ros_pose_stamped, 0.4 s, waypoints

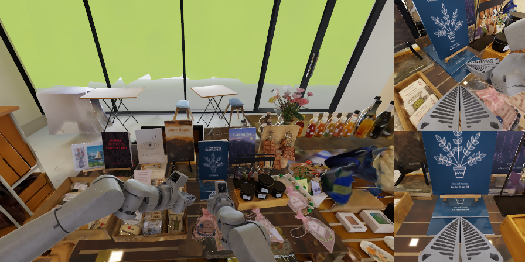R 566 -65 21, 80 3 -60, 3 -100 0, 0. L 503 40 74, 53 -47 -71, -67 -75 0, 0. Base. Camera 48 24 674, 87 0 -50, 0 -100 0
right_pose: {position: {x: 0.5664, y: -0.0652, z: 0.0206}, orientation: {x: -0.893, y: -0.014, z: -0.449, w: 0.009}}
right_gripper: {position: 0.0000}
left_pose: {position: {x: 0.5029, y: 0.0404, z: 0.0741}, orientation: {x: 0.864, y: -0.329, z: 0.356, w: 0.136}}
left_gripper: {position: 0.0000}
base: {forward: 0.0000, left: 0.0000, turn_left: 0.000}

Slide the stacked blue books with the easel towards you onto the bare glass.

right_pose: {position: {x: 0.5495, y: -0.0620, z: 0.0151}, orientation: {x: -0.895, y: -0.016, z: -0.445, w: 0.009}}
left_pose: {position: {x: 0.5029, y: 0.0408, z: 0.0739}, orientation: {x: 0.866, y: -0.322, z: 0.358, w: 0.133}}
base: {forward: -0.0005, left: -0.0003, turn_left: 0.000}
